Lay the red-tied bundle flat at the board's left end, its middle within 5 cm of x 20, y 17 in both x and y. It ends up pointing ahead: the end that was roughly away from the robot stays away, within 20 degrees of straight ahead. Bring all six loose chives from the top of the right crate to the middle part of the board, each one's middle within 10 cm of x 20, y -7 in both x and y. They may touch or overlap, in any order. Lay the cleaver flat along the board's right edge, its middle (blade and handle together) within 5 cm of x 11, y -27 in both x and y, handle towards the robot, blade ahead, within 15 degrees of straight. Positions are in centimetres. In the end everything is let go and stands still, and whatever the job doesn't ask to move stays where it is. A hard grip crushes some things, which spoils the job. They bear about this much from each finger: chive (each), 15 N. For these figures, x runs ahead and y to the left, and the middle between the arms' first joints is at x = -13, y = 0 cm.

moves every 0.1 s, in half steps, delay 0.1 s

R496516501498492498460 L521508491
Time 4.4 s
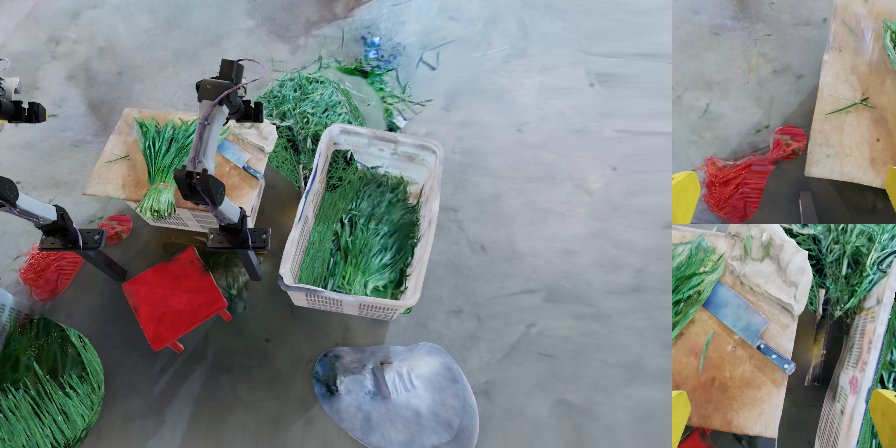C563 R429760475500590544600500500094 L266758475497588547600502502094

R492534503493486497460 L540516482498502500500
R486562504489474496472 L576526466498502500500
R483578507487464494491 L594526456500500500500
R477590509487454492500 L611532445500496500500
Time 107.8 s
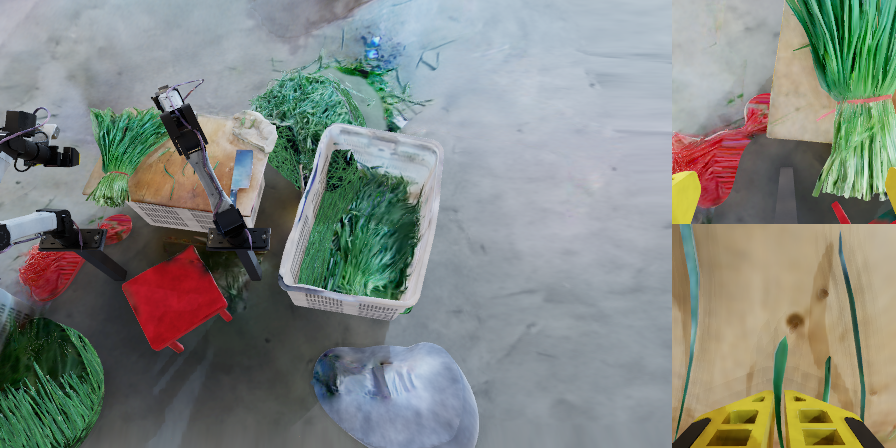C563 R365831503500600498600500499004 L281787455500591541600500499094

R500498500500500500519
R500498500500500500519
R504474499500500502511
R506448499
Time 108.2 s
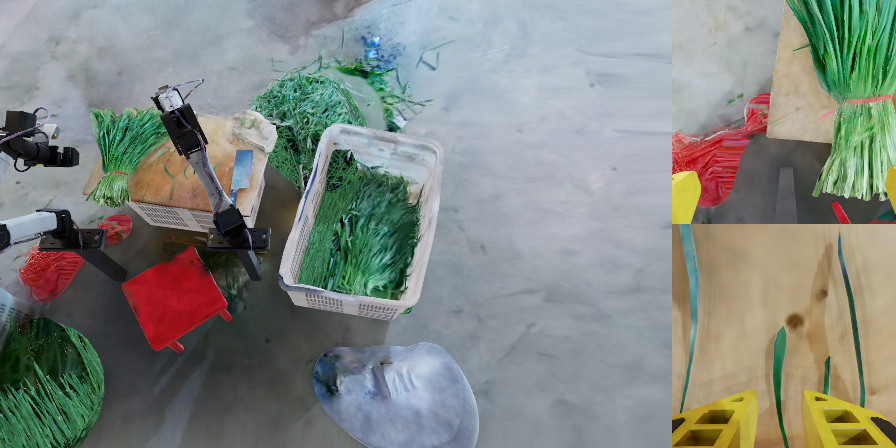C563 R365831503500600498600500499023 L281787455500591541600500499094

R535420489502502500500
R564394480504504501500
R607402460508508501500
R646420446512512500500
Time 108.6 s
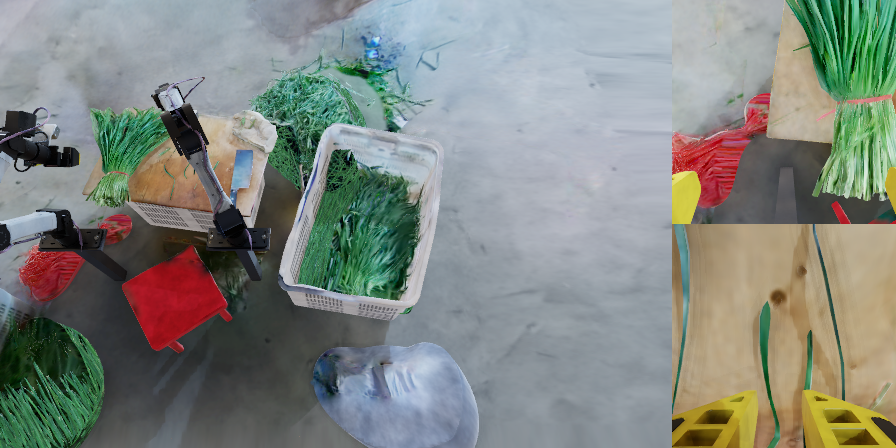C563 R371824499500600496600499497023 L281787455500591541600500499094

R661448439514514500500
R654468451518512501500
R645476458522508501500
R644478460524506500500
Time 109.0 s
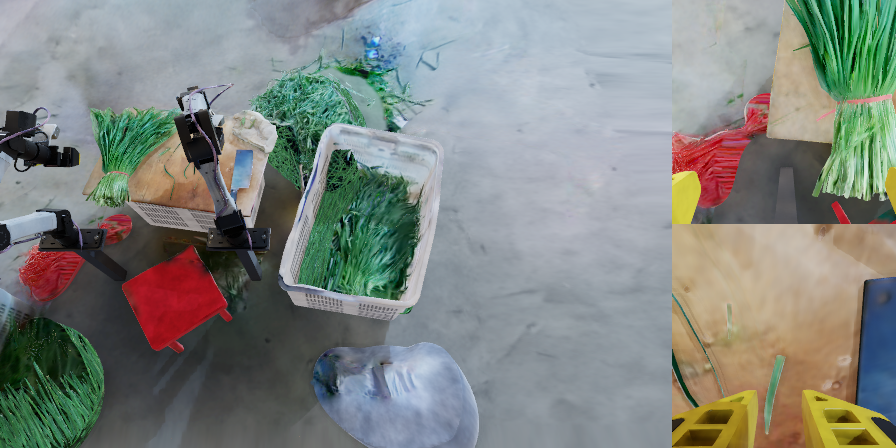C563 R395820487502600497599498487023 L281787455500591541600500499094

R646476460524506500500
R646474462524506500500
R648478460524504498500
R647482454522502497500
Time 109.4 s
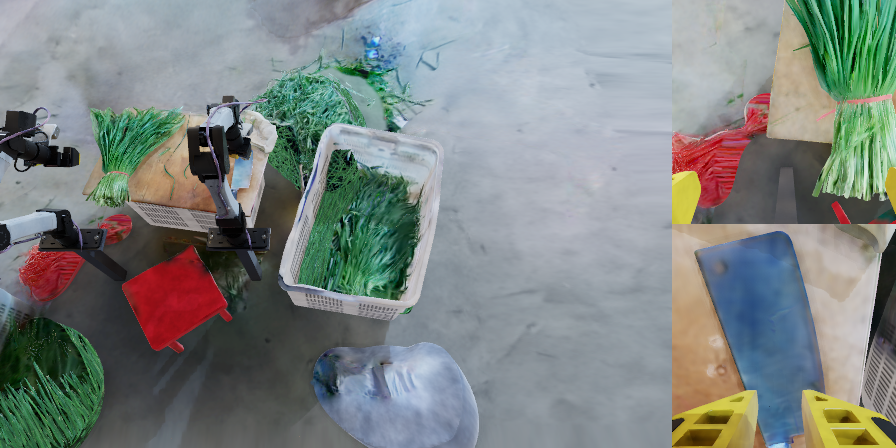C563 R424819477502600505597499475023 L281787455500591541600500499094

R644484452520500497500
R644484452520498497500
R643490454519498495500
R643496454519496495500
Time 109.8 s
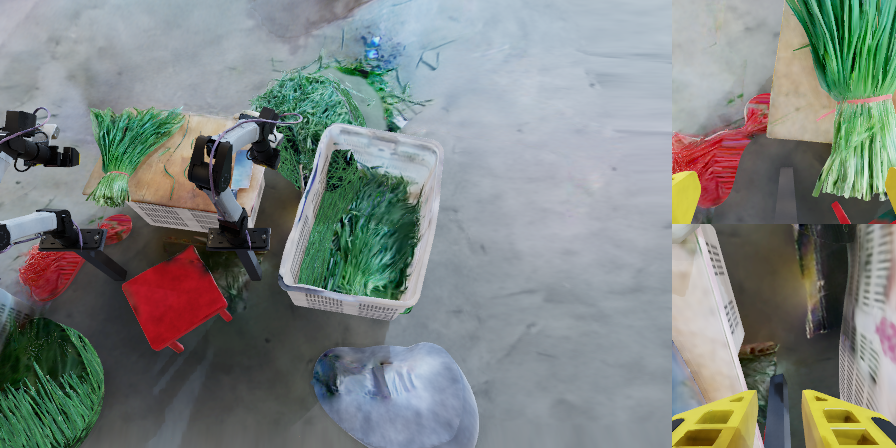C563 R450818466506599509593498464023 L281787455500591541600500499094

R641502459519496493500
R644508462521496493500
R645520468519496491500
R652520475521498489500
